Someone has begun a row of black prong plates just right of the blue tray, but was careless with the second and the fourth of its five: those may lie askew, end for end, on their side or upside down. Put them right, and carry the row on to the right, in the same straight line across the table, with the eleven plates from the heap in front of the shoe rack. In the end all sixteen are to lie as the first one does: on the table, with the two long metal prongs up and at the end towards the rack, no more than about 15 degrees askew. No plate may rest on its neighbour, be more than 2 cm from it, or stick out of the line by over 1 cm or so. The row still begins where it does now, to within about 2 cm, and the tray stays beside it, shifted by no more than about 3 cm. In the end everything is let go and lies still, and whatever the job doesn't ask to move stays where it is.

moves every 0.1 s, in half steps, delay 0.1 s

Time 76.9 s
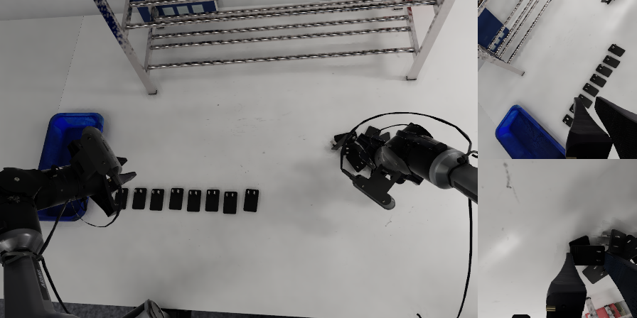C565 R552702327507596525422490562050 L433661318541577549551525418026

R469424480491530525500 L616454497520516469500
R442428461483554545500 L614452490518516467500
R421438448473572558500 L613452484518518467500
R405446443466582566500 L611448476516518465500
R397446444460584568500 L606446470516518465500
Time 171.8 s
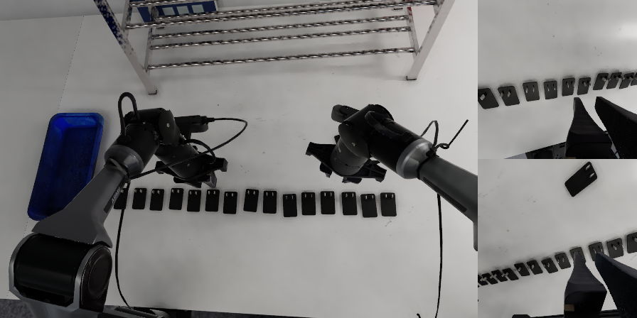C565 R526687322482598508585519451026 L460688317521598494597479492027

R540444566499598544500
R546442567499598546500
R550442567499596546500
R533460544498564530500
R513476521499532516500
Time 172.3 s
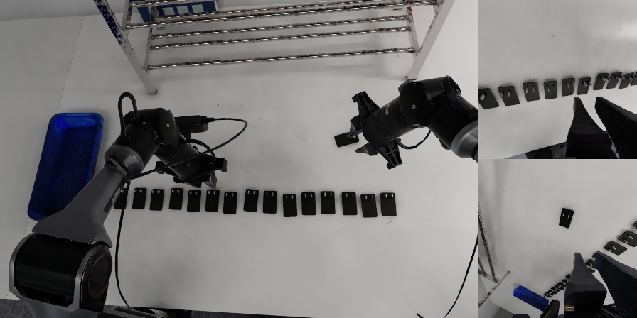C565 R536678335467592523534534412026 L460688317521598494597479492027

R500486504500510506500
R496486500
R496488500
R496488500
R496490500
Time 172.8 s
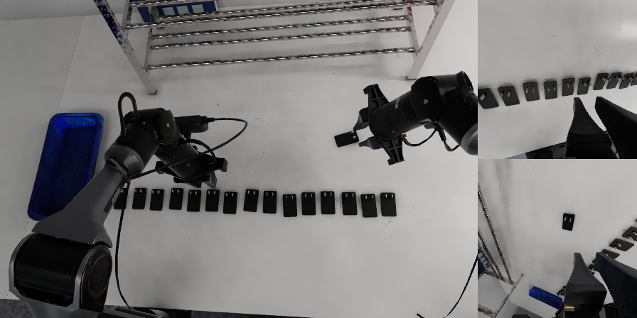C565 R538677336466590525525535409026 L460688317521598494597479492027

R496492500
R498496502
hold
hold
R502518532490504499508
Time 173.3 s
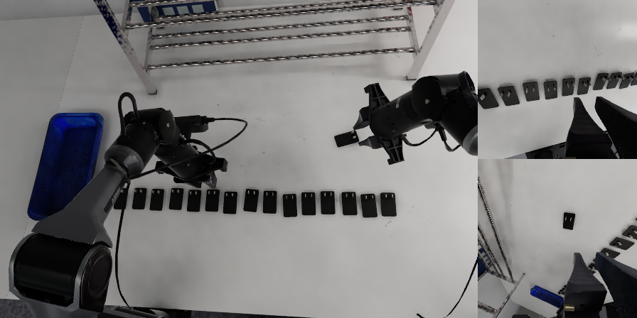C565 R538676336465590526524535409026 L460688317521598494597479492027

R508540562480506497508
R514564571470508496505
R526582565464508494500
R520560537472506496500
R515534511484502497500
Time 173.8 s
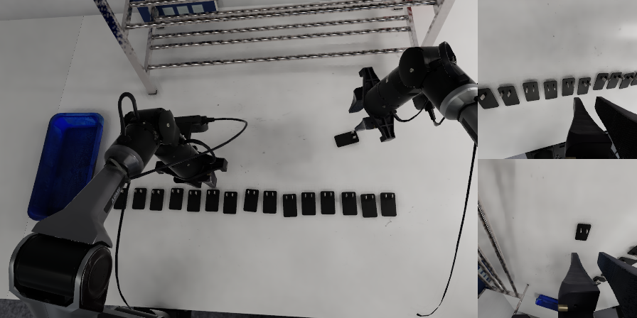C565 R538685350467593516520524405035 L460688317521598494597479492027

R508514498492500496500
R506506496
R506508496
R508510494
R506510496
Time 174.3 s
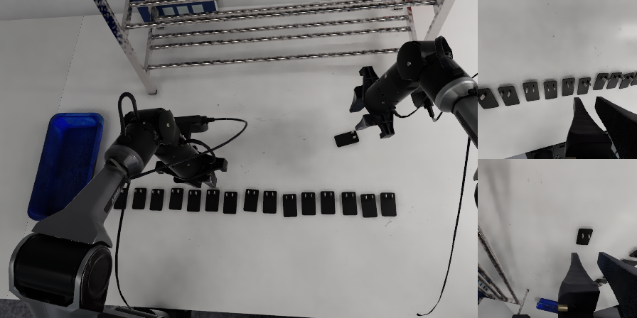C565 R539687350468594512520519404035 L460688317521598494597479492027

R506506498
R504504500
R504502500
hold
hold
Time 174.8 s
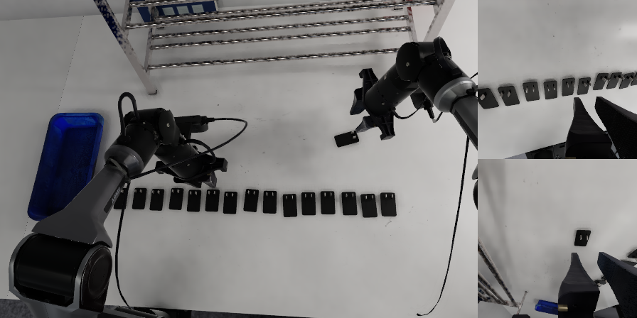C565 R539688350468594511520518404035 L460688317521598494597479492027

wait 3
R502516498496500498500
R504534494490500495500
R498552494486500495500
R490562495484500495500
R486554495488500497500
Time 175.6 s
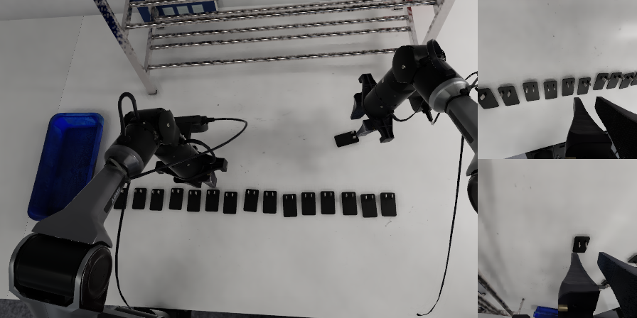C565 R540694349471595506520512403035 L460688317521598494597479492027

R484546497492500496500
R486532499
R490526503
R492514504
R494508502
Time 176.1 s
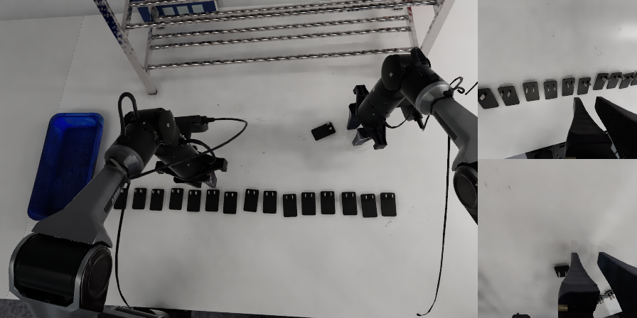C565 R539702349473596501519506402035 L460688317521598494597479492027

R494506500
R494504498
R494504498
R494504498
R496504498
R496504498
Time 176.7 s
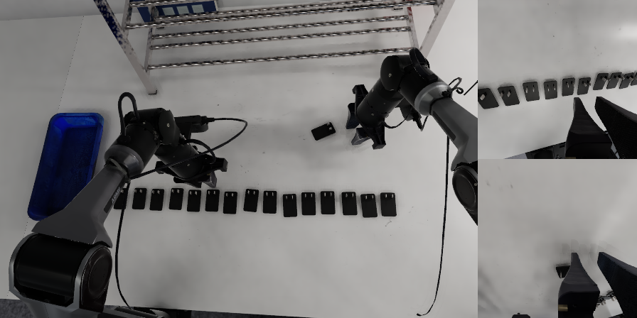C565 R539703349473596501520507402035 L460688317521598494597479492027

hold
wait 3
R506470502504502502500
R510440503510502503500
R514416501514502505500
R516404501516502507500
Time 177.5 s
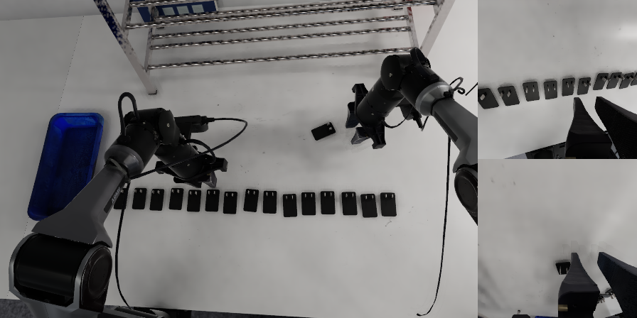C565 R538699349472596504520510402035 L460688317521598494597479492027

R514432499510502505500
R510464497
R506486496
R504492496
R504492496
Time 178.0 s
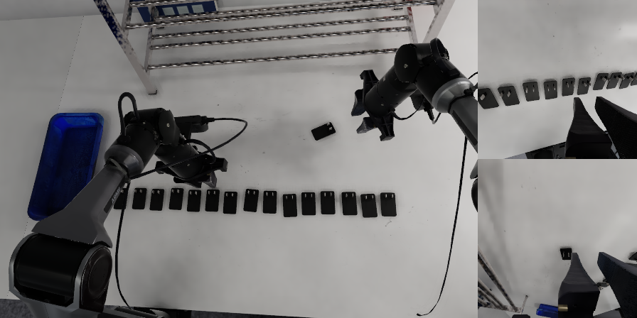C565 R540689350470595511518517403035 L460688317521598494597479492027

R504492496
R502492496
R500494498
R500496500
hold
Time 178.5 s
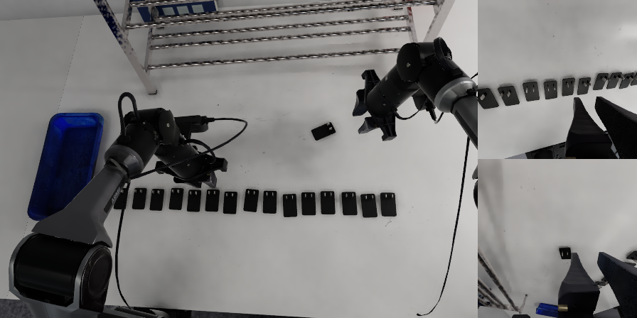C565 R541689349470595510518516403035 L460688317521598494597479492027

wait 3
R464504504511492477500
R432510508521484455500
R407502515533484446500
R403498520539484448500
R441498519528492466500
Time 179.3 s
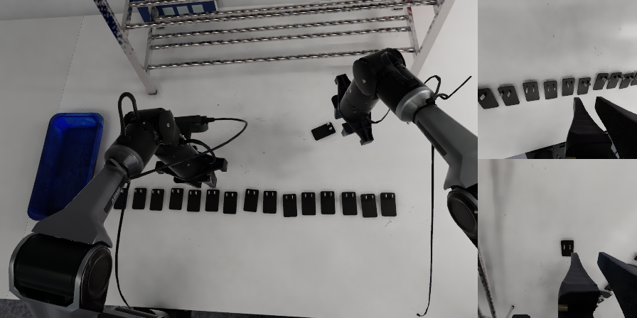C565 R527688349492598520534522408035 L460688317521598494597479492027

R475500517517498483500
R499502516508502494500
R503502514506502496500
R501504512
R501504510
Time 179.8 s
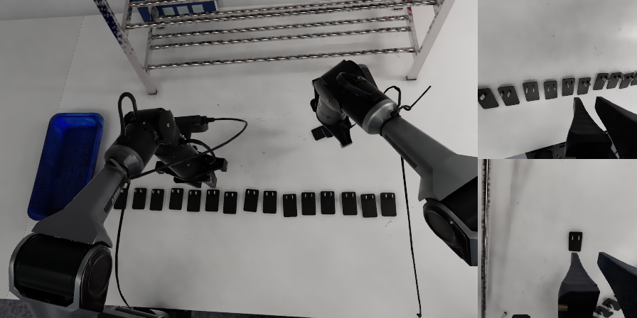C565 R524688350499596526536525410035 L460688317521598494597479492027

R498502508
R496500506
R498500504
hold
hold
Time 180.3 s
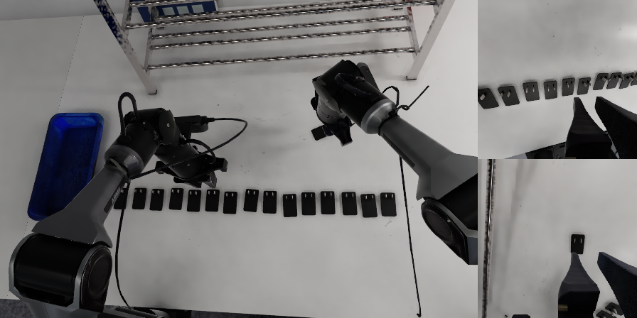C565 R525688352499596528536526410035 L460688317521598494597479492027

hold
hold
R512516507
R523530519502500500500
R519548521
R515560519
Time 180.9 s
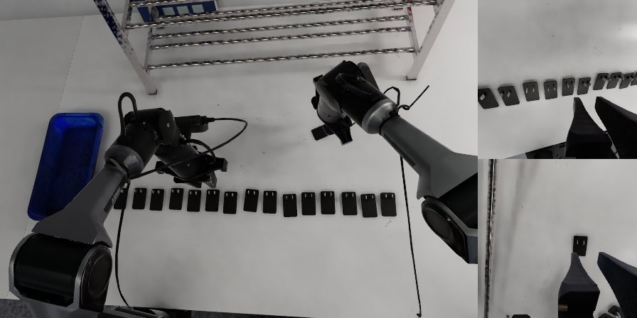C565 R526691354499596529535528411035 L460688317521598494597479492027

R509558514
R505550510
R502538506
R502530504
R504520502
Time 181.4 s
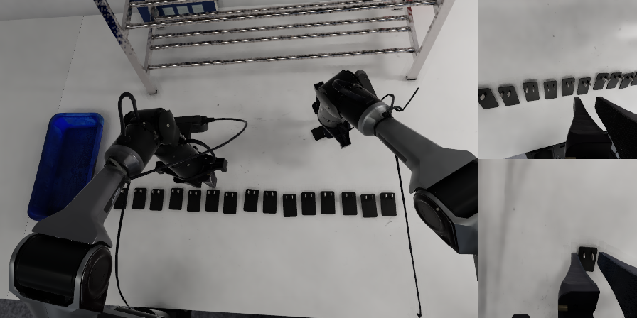C565 R526701356499596529536528411035 L460688317521598494597479492027

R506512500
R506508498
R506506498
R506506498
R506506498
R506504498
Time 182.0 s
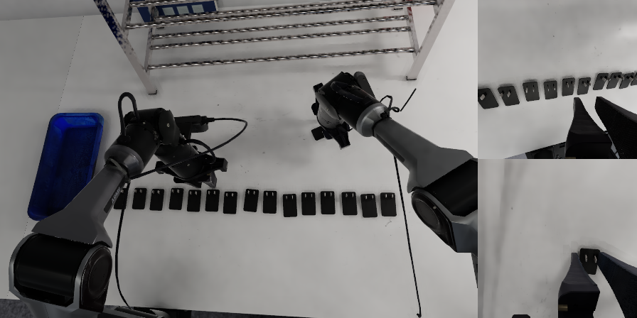C565 R526702356499596529536528411035 L460688317521598494597479492027

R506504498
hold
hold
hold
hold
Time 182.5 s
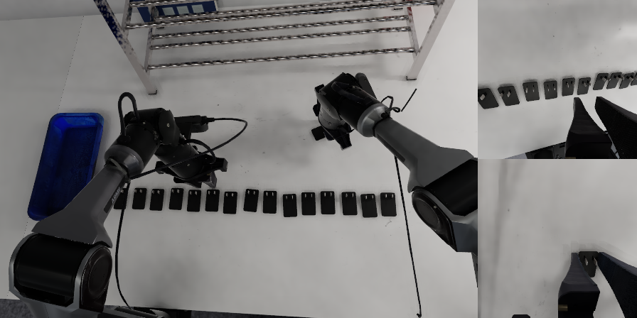C565 R527702356499596529536527411035 L460688317521598494597479492027

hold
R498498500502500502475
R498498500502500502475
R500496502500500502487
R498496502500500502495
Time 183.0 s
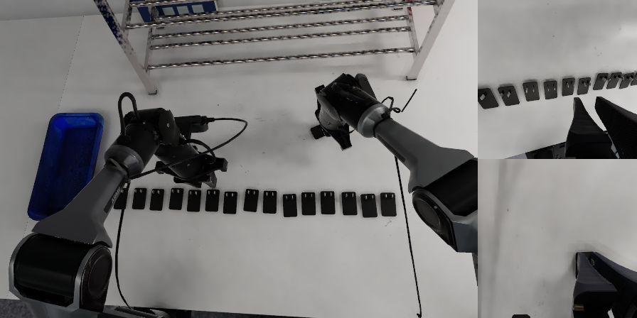C565 R527703356499596529536527411015 L460688317521598494597479492027

R498496502500500500495
R498496500500500500495
R496496500500500502505
hold
hold
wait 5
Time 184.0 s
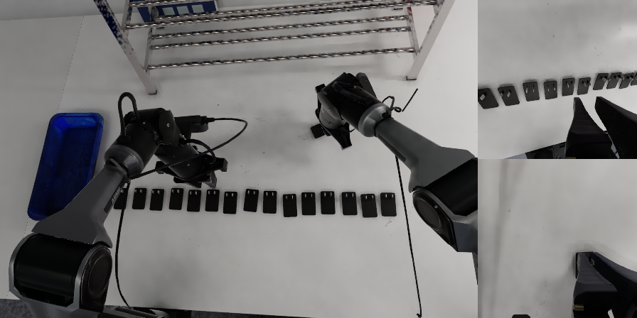C565 R527702356499596529536527411014 L460688317521598494597479492027

R500480500
R500462502
R521438487498484496500
R542422472494468494500
R581442439490438493500
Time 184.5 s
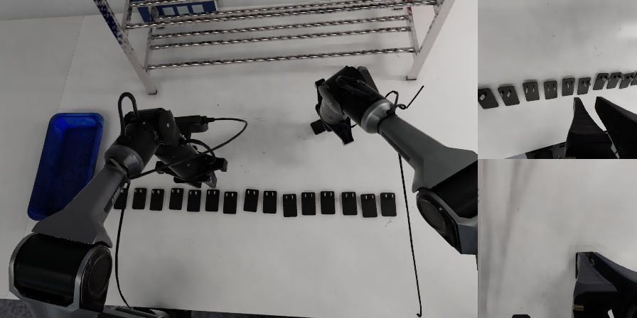C565 R528693356497596529542528414014 L460688317521598494597479492027

R611470410485416491500
R620496385488404493500
R611506377492400496500
R595512370500402500500
R585514367506406504500
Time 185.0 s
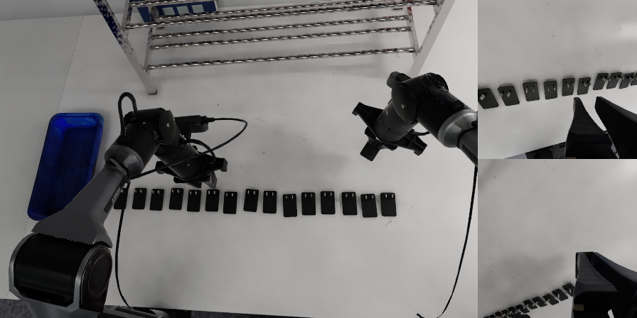C565 R548689335487598515583519448014 L460688317521598494597479492027

R569520374510416503500
R555522383512426503500
R530516428508454504500
R512510469506478502500
R504506494504494502500
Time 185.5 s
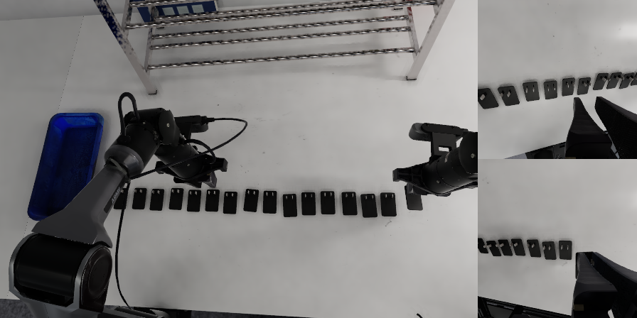C565 R560691311476597510597524498014 L460688317521598494597479492027

R502504500
R502504498
R502506498
R502504498
hold
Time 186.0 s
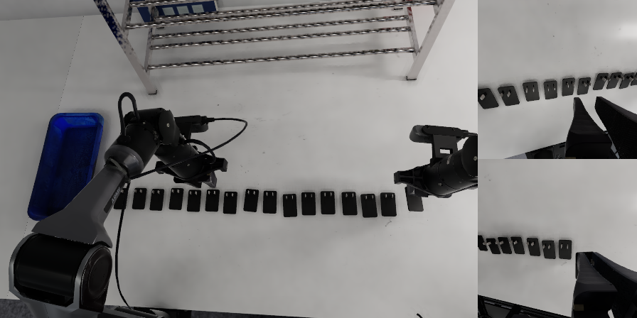C565 R560691311475596511597525498014 L460688317521598494597479492027

hold
hold
R500526500493504488500
R500550500487506477500
R502558500487510477500
R504554504491508480500
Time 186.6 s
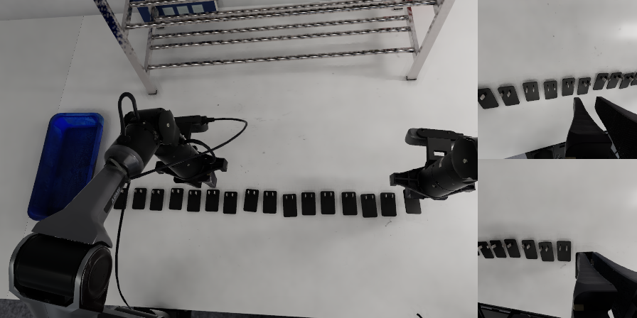C565 R560697310483598506598517494014 L460688317521598494597479492027

R504540508497506488500
R504534504500502494500
R502524500
R502514498
R500508498
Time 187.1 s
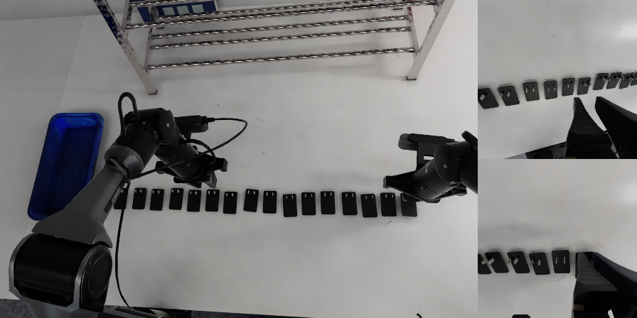C565 R561702311487599507599514490014 L460688317521598494597479492027

R502508498
R502508498
R502506498
R500506498
hold
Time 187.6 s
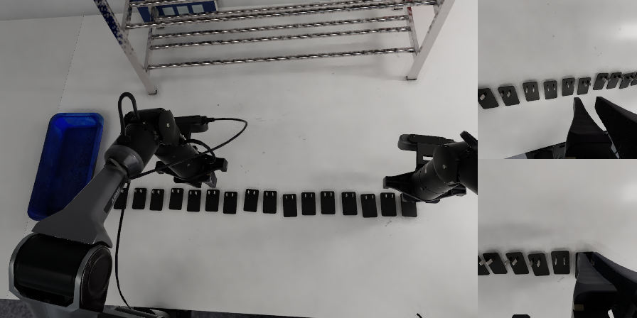C565 R561703311488599506599513491014 L460688317521598494597479492027

hold
hold
hold
hold
R500498500500500500515 L474484495510492501500
R500498500500500500515 L445470491520484503500
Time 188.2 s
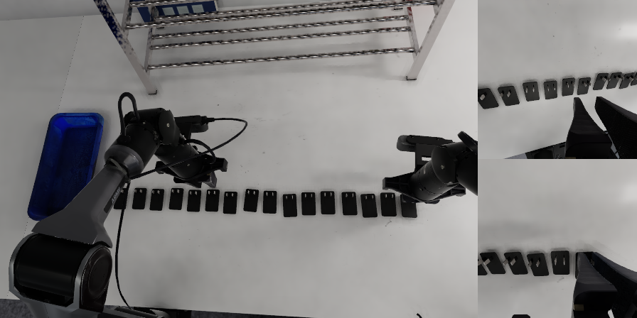C565 R561703311488599506599512492020 L459688317521598494597479493027

R500482502500500500509 L415458483532476506500
R500464502 L397454480539472512500
R508428500504500500500 L388458470543468516500
R516400495508500500500 L386462462545466517500
R548386471526502501500 L389468452547466521500
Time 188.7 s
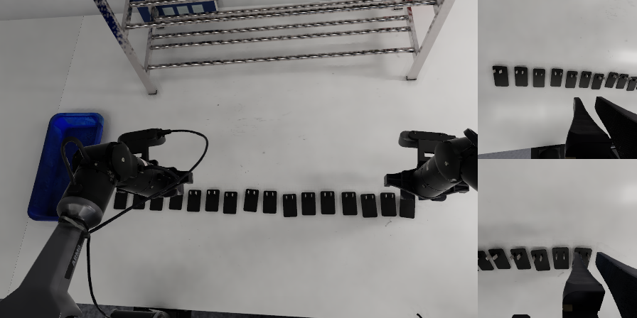C565 R561695311488599507599513493028 L440678310514596522598484508027

R579384449542506500500 L393472446547464523500
R602402422560508493500 L396482438548462529500
R609424404567508484500 L400488432548462531500
R599454402571510474500 L412496435546464533500
R587474407570510468500 L424500440542466532500
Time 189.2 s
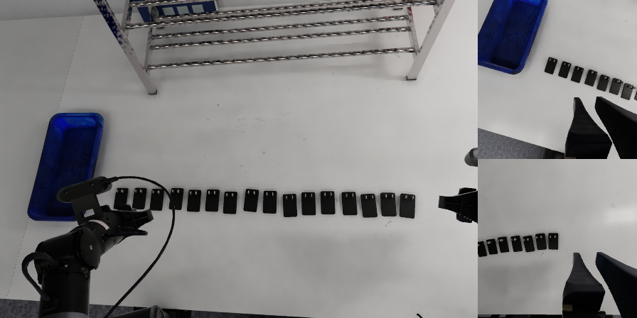C565 R580675295495589546599511490028 L419675296487584553595495531027

R555488443547506477500 L450498467527478522500
R527492476525502485500 L471496488513490513500
R506492498510498495500 L486492503506498508500
R500492504506500500500 L492492506504500506500
R500494504 L494494506
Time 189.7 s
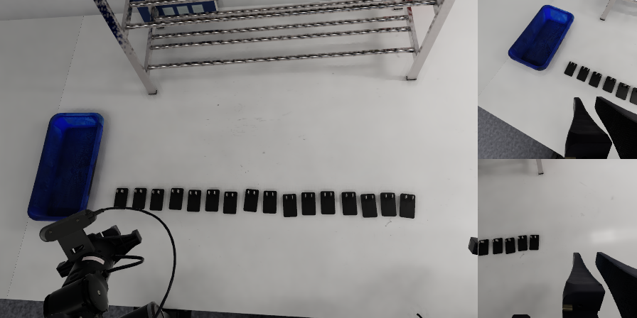C565 R587674288506578563599502489028 L414674291475576560592499539027

R498494504 L494494504
R498496502 L496496504
L498498502
hold
hold
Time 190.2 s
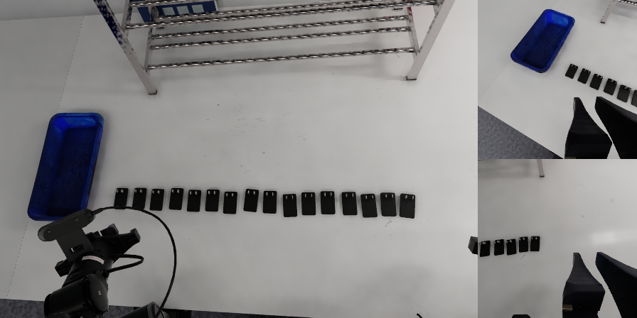C565 R587673288505577564599503489028 L413674292473574561592500540027

hold
hold
hold
hold
hold
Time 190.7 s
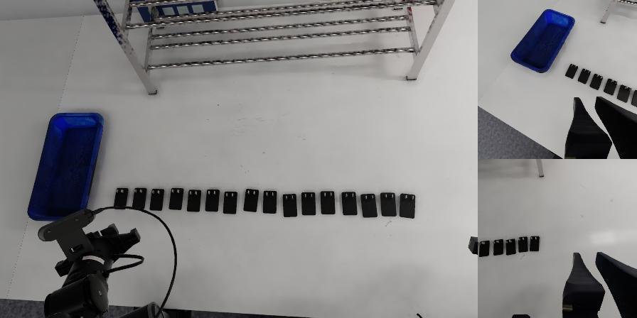C565 R587673288505577564599502489028 L413674292473574561592500540027

hold
hold
hold
hold
hold
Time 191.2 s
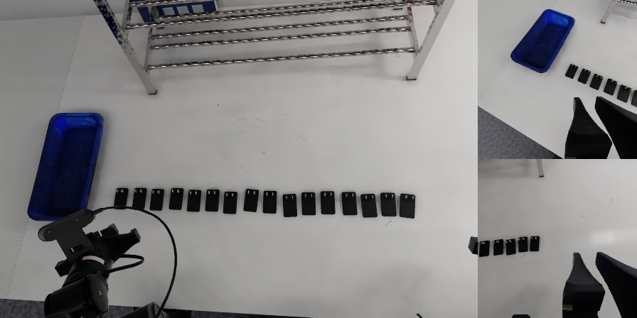C565 R587673288505577564599502489028 L413674292473574561592500540027

hold
hold
hold
hold
hold
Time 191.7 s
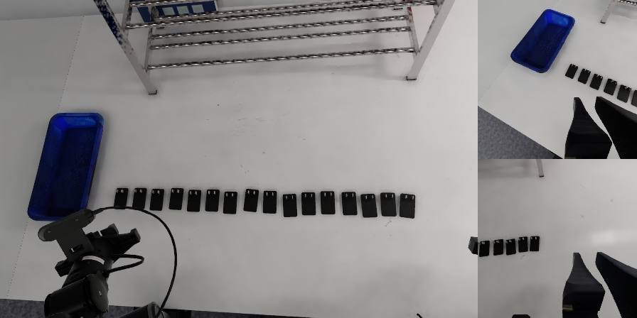C565 R587673288505577564599502489028 L413674292473574561592500540027

done
